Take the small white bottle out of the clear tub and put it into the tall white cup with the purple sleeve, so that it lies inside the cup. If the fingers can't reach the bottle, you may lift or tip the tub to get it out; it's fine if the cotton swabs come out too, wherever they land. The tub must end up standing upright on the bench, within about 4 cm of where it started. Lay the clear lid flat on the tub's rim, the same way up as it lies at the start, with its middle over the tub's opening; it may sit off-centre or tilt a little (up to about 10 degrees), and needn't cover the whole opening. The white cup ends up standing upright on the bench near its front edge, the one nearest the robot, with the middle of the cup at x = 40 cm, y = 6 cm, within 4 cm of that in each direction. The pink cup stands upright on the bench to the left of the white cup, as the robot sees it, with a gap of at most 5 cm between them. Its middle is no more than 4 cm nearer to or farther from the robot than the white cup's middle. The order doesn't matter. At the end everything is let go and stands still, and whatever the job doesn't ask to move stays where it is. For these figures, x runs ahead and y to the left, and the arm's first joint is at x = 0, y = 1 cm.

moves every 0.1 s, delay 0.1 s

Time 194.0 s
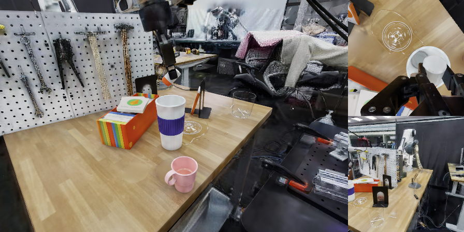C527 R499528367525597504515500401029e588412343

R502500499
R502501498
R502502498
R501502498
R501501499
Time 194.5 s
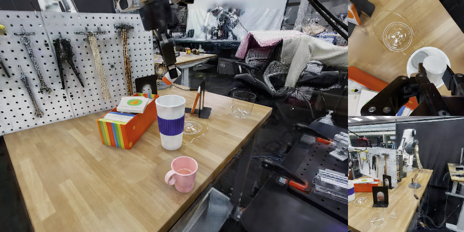C527 R499528367526597504515500401029e588411342

hold
hold
hold
hold
hold
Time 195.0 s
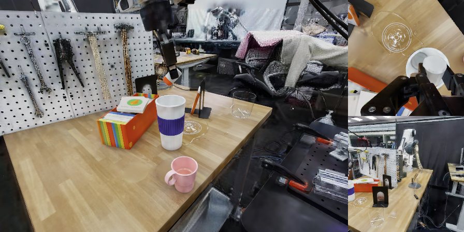C527 R499528367526597503514500401029e588412343

hold
R495512499
R491524498
R491538497
R490550497
R491553498
R491552500
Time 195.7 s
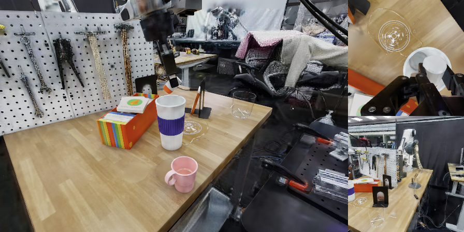C527 R499537366526597503515499401029e586414346

R491549500
R493541500
R495535499
R496525498
R497516498
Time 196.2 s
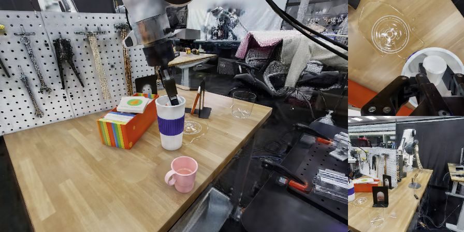C527 R500550365526596501515498401029e582418351

R496511499
R495508500
R494507501503500501514
R494507501503500501510
R494507501503500501510
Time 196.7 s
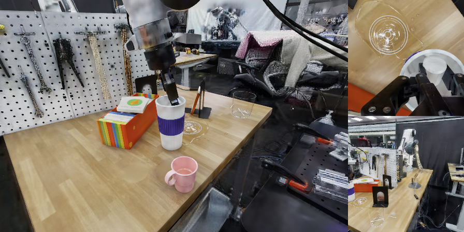C527 R500550365526597502515498401035e581419352

R495507499
R496506499
R498505499
R498502501
R499500501
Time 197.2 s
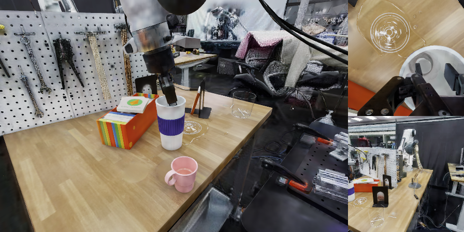C527 R499552365525597504515500401039e580420353

R499499501
R498498501
R499498501
R499483500
R500468500
R512462506498494501507
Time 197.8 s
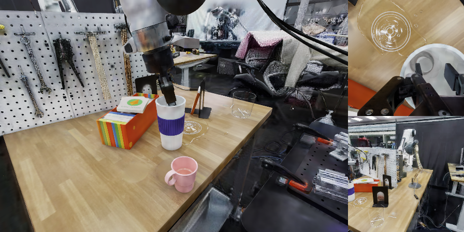C527 R497551366524597504514501401039e582419352

R528460512497488501507
R533468513497488501505
R544480517497484502500e532471463
R548491518497481504500
R543496513497482504500
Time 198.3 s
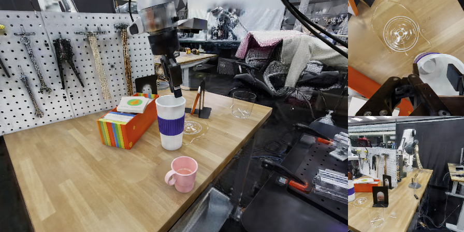C527 R503542372520598504529498404046e588413347

R541504517497480505500
R538510519497477506500
R529522520496475507500
R522532520496474508500
R515526514497480506500
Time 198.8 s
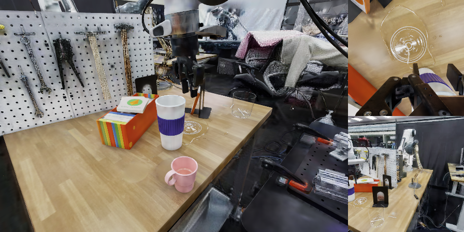C527 R513548380511599504553498415045e594411345

R507529511497481505500
R500529508497483504500
R497529508497483504500
R497528507496485504500
R497519505497489503500
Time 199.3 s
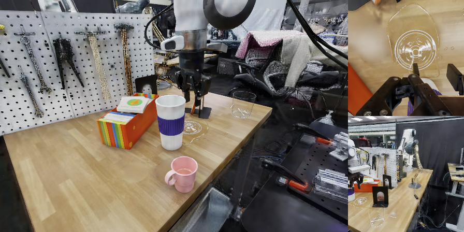C527 R514558383505600503568499427045e594414352

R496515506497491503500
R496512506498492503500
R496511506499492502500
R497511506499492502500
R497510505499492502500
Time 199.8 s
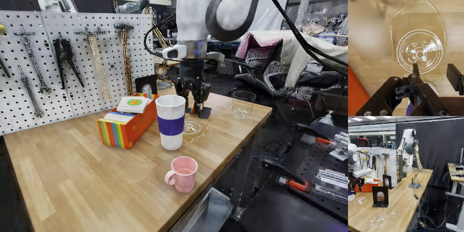C527 R514563385502600501573499432045e593417358

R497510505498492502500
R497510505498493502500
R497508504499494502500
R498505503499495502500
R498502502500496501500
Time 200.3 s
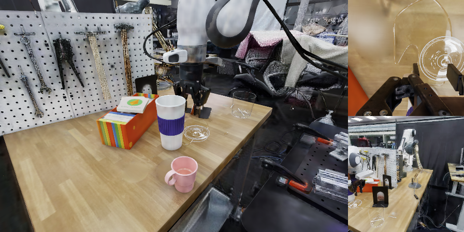C527 R513566386501600500577499436045e593419362

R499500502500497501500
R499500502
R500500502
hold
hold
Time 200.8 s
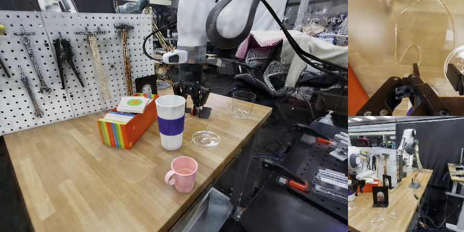C527 R512566386500600500578500437045e592420362

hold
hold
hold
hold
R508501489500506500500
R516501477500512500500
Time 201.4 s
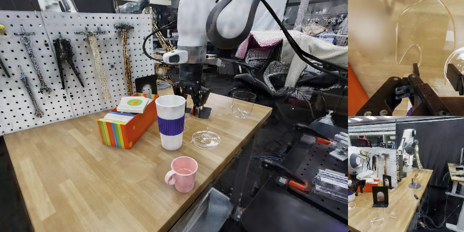C527 R513566386500600500578500438045e593420362

R525502466500519500500
R532499459500523499500
R531495464501522498500
R531492466502521498500
R529491467503522498500
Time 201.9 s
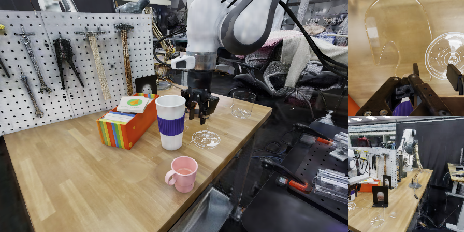C527 R520570375499600497565498424045e593417359

R523491476503517498500
R516491485503512498500
R507500496503508499500
R499510502503506499500
R498521502502504499500
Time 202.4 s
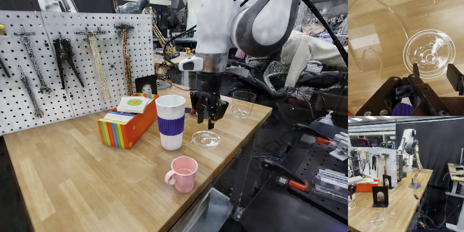C527 R524570369499600499555499417045e592415354

R497530500501503499500
R498530497500503500500
R500527496500504500500e478516510
R501518496500504500500e484510504
R501509497500503499500
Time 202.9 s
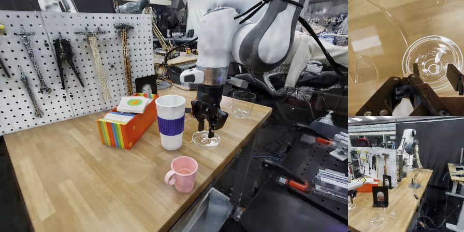C527 R526579369499600499555500416045e587419358

R500502498
R499499500501503499500
R499499500501503499500
R499499500501503499500
R499499500501503499460
R499499500501503499460
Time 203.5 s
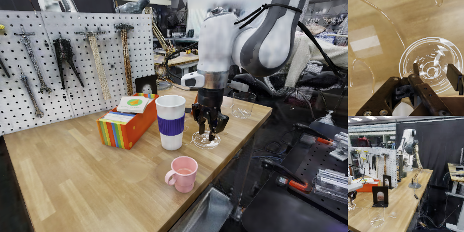C527 R526580368500600499554499416043e585420358

R499499500501502499460
R500499500501501499467
R501499500501501499477
R502499501501500499477
R502499501501500499477
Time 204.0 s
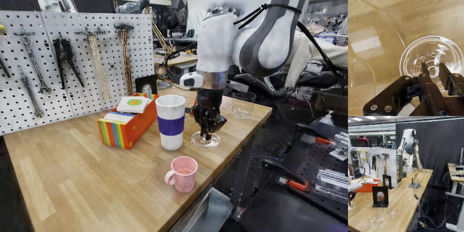C527 R525580368500600499552499415022e585420358

R502499501
R502499501
R502499501
R502499501
R505486504500501500490
